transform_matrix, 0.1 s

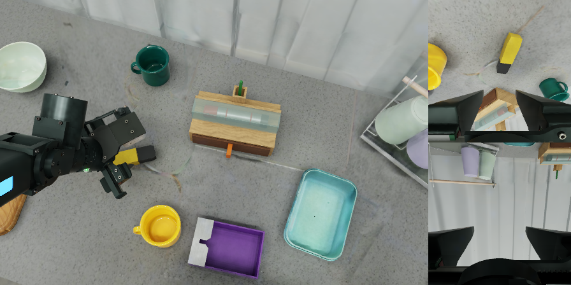R 245 -254 283, 99 1 -10, -1 100 0, 86. L 411 231 126, 41 -23 -88, 70 70 14, 53. Camera 210 0 780, 38 9 -92, 24 -97 0
right matrix: -0.102 -0.007 0.995 0.245 0.001 1.000 0.007 -0.254 -0.995 0.002 -0.102 0.283; gripper: 0.086
left matrix: -0.584 0.702 0.406 0.411 0.679 0.697 -0.229 0.231 -0.444 0.142 -0.885 0.126; gripper: 0.053

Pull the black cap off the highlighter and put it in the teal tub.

left matrix: -0.558 0.793 0.243 0.427 0.774 0.603 -0.191 0.227 -0.298 0.081 -0.951 0.094; gripper: 0.052
